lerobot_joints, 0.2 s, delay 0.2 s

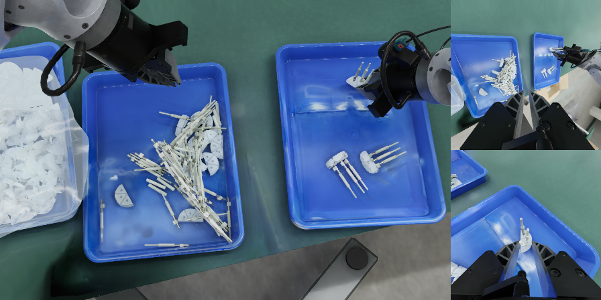R joints -26 -50 -18 -47 67 7 30, 541 -242 35, 39 42 -82, 74 -67 1, 19. L joints 1 -49 12 -82 -167 52 43, 446 67 239, -6 -46 -89, -5 -88 46, 8. Camera 105 15 887, 36 -2 -93, -5 -100 0
{"right_j1.pos": -26.4, "right_j2.pos": -50.2, "right_j3.pos": -18.3, "right_j4.pos": -47.5, "right_j5.pos": 67.2, "right_j6.pos": 6.7, "right_j7.pos": 29.9, "right_grip.pos": 23, "left_j1.pos": 1.3, "left_j2.pos": -48.9, "left_j3.pos": 12.0, "left_j4.pos": -82.2, "left_j5.pos": -166.7, "left_j6.pos": 51.7, "left_j7.pos": 43.0, "left_grip.pos": 9}

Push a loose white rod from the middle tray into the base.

{"right_j1.pos": -28.0, "right_j2.pos": -52.0, "right_j3.pos": -18.3, "right_j4.pos": -44.4, "right_j5.pos": 67.4, "right_j6.pos": 5.4, "right_j7.pos": 31.2, "right_grip.pos": 0, "left_j1.pos": -0.3, "left_j2.pos": -49.3, "left_j3.pos": 14.4, "left_j4.pos": -82.1, "left_j5.pos": -166.7, "left_j6.pos": 51.6, "left_j7.pos": 41.2, "left_grip.pos": 9}
